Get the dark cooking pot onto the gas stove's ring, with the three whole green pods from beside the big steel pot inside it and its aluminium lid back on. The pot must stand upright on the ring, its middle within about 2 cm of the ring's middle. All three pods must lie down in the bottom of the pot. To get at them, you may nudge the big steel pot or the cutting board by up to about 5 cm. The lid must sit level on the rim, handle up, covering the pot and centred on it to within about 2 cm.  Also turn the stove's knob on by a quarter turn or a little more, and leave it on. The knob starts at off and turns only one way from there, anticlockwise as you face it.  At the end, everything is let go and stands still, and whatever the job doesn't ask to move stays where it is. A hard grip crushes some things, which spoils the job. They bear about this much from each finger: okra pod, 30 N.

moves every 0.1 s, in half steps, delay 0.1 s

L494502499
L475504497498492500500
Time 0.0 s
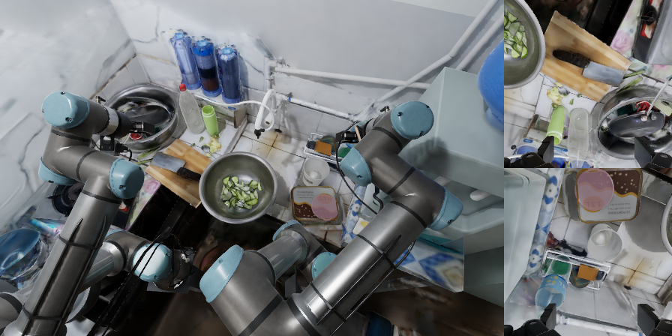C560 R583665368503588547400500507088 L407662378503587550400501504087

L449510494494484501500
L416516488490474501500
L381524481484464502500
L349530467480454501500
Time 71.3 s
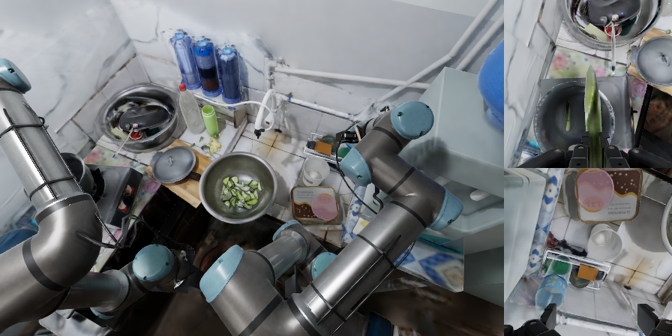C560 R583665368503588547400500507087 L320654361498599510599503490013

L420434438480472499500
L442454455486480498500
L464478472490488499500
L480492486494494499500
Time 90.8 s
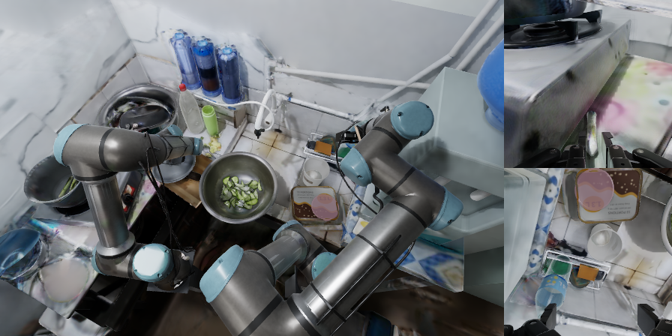C560 R583665368503588547400500507087 L350767399422553466464508593020

L500500500500500500487
hold
L500500500500500500495
hold
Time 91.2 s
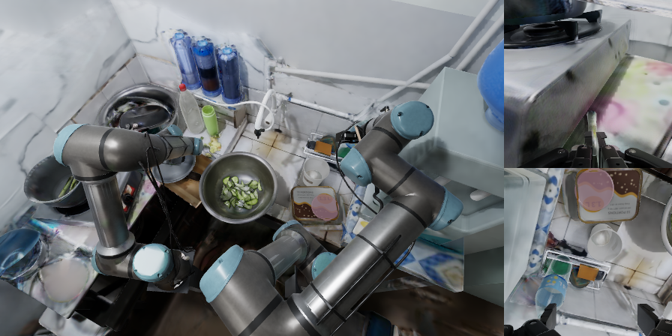C560 R583665368503588547400500507087 L350767399422553466464508593008

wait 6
L510492501500502502500
L519486504501504504500
L527470505501510508500
L531454506503514510500
L539432507509524507500
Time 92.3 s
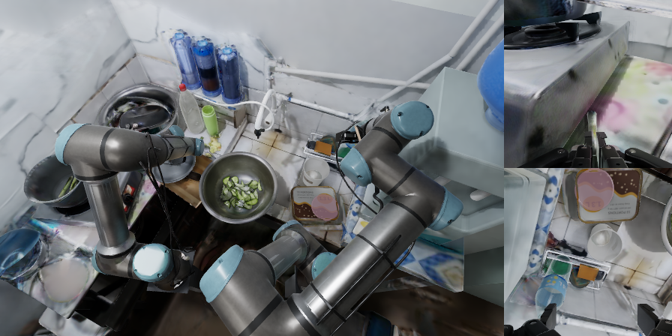C560 R583665368503588547400500507087 L352765399420551467466508594008

L545418506512532502500
L563400500517538488500
L578384496519540473500
L566406496515530474500
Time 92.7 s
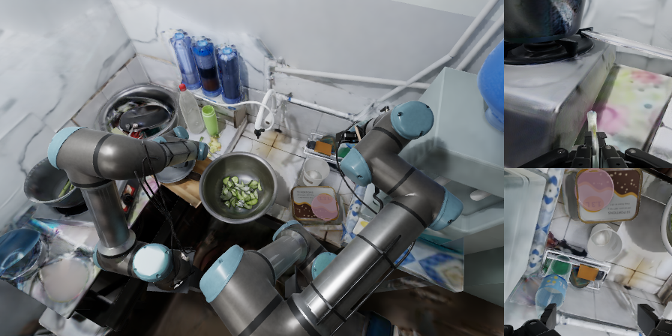C560 R583665368503588547400500507087 L358756399418553481479503598008

L550432496511520478500
L530460498506512487500
L516478500505506493500
L508486501503504496500
